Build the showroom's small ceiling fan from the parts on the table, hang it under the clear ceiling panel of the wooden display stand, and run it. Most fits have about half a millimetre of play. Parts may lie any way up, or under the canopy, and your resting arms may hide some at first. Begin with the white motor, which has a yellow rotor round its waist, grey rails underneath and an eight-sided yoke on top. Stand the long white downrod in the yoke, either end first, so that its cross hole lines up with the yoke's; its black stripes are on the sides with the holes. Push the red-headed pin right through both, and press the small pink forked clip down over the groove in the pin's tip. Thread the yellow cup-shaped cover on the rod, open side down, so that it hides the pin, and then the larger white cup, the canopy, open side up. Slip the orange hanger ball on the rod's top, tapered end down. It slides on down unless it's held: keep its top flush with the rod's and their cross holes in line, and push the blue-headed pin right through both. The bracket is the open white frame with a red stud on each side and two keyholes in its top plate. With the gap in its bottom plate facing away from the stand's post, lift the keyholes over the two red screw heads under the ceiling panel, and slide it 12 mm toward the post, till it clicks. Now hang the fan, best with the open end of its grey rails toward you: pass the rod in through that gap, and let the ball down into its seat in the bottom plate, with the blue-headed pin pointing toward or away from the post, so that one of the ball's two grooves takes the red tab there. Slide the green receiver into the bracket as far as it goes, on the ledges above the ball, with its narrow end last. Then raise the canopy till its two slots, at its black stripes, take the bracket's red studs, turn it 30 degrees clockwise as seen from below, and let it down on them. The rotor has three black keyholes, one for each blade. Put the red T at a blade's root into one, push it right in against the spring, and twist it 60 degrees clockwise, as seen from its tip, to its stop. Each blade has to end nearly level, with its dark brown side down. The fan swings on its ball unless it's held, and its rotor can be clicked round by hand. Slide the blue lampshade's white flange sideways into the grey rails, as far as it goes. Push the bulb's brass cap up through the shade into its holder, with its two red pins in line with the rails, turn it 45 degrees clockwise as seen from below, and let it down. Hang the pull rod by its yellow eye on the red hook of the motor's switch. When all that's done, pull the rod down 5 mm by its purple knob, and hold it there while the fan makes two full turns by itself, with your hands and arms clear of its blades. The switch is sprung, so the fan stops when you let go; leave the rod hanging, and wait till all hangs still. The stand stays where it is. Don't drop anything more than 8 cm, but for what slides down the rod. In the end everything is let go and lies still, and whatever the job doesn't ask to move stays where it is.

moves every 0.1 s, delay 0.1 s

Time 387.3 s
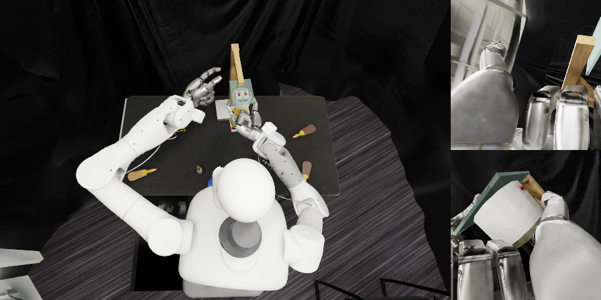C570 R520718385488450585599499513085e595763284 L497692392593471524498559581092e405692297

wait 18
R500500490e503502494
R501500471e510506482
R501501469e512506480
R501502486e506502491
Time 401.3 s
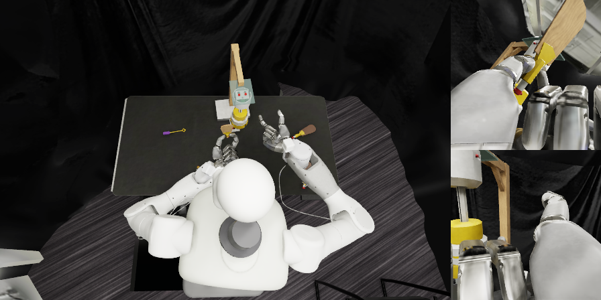C570 R549736378459446573573432490085e626743269 L505737354492422562600496509012e421757271

hold
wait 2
L507501499501502503492e500499503
L526505494505506510492e502497512
L546513486510512520492e504494522
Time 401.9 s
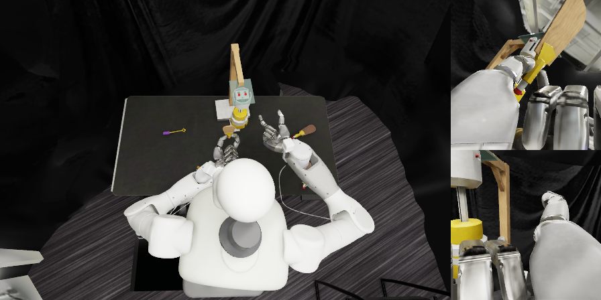C570 R549736378459446573573432490085e626743269 L508737353497420560600501506012e421757273

L558523481514515528492e505491529
L560534478517516533492e507488534
L554544478520515535492e508485535
L541550483521513535492e508483533
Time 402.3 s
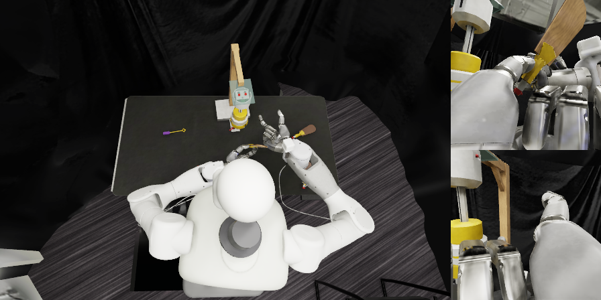C570 R549736378459446573573432490085e626743269 L533750345547420537588546489012e423752285

L526549490519510532492e506482528
L513540497515507525492e504485521
L505524501510504515492e503491513
L502508501504501505492e501496505
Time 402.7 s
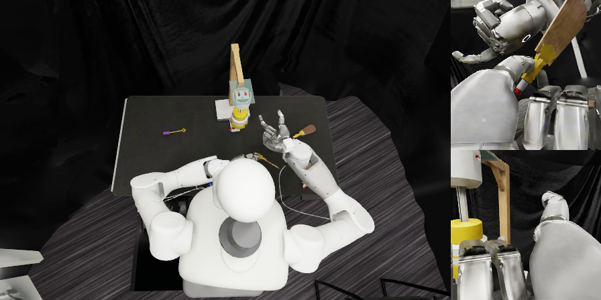C570 R549736378459446573573432490085e626743269 L543769342581442511558581494012e425746296

hold
hold
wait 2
R501502500e500500499
R502505500501501498500e500501498
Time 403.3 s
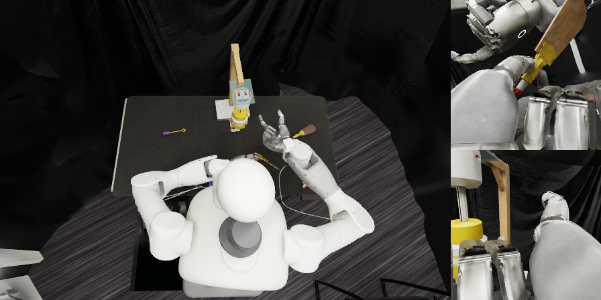C570 R549736378459446573573432490085e626743269 L543770342582444510556583496012e426745297

R505510501501503495500e499503497
R509516502501505492500e499504496
R511521503501505489500e499504495
R514524503501506487500e499505494
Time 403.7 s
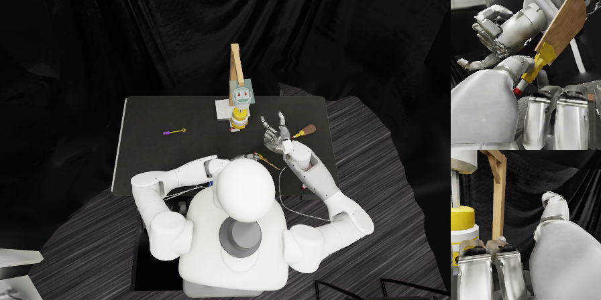C570 R552742378457448574565425485085e625745267 L543770342582444510556583496012e426745297

R517527502502508485500e499506492
R519530501502508483500e499506491
R521531500502508482500e498506490
R524532499503509480500e498507489
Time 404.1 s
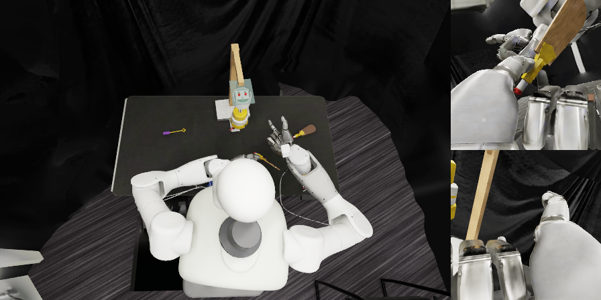C570 R559754379454456577542413476085e625747264 L543770342582444510556583496012e426745297

R526533498503509479500e498507488
R528532496503509478500e498506487
R529530493504509476500e498506486
R528528491504509475500e498506486
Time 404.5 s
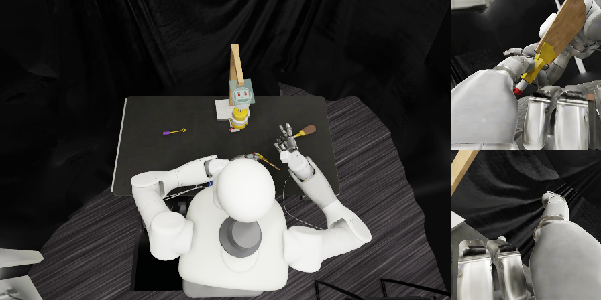C570 R572768379452468581507406466086e624750259 L543770342582444510556583496012e426745297

R528527489504508475500e498505486
R527524487505507475500e498504485
R525521486505506474500e498504485
R522519485504505474500e498503485
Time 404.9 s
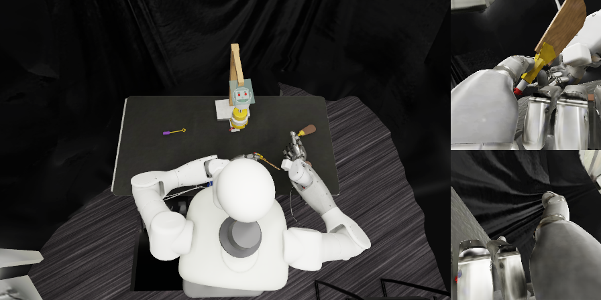C570 R584780374451480585466415460086e624752252 L543770342582444510556583496012e426745297

R519516483505504475500e498502485
R516514482505502476500e499502485
R513512482505501477500e499501486
R510511482505501478500e499501487
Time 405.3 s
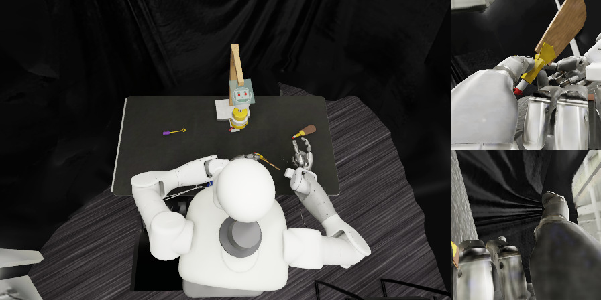C570 R593786367450491586435439456086e623753246 L543770342582444510556583496012e426745297

R507510482504500479500e499500487
R504508483504499481500e499500488
R502507484504498483500e499500490
R501506486503498485500e499499491
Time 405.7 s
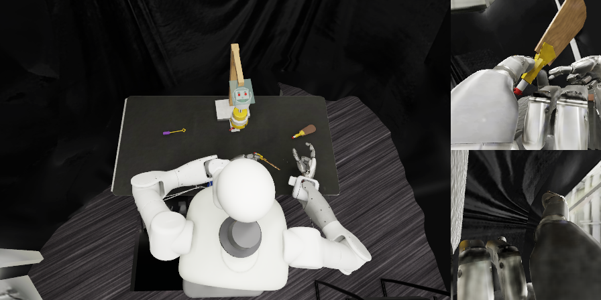C570 R596790360448501585420465451086e623753240 L543770342582444510556583496012e426745297

R500505488502498487500e499499492
R499504490502498490500e499499494
R499503493502499494500e500500496
R499502496501499497500e500500498
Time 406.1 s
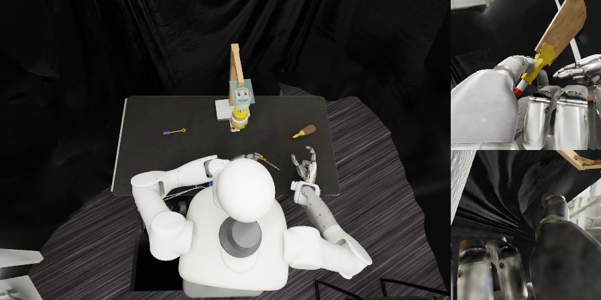C570 R597792355446507584417482448086e623753237 L543770342582444510556583496012e426745297

Re500500499
hold
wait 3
R495497498502498498500e500500499
R480489494505494494500e499500497
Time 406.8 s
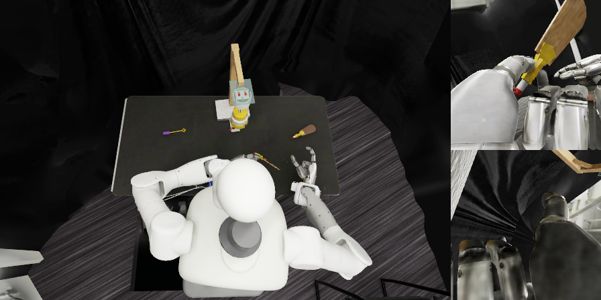C570 R596792354445507583417485447086e623753237 L543770342582444510556583496012e426745297

R462480488510489490500e499500495
R451474482514486487500e498500493
R444471475516484486500e498500492
R444471470517484487500e498500491
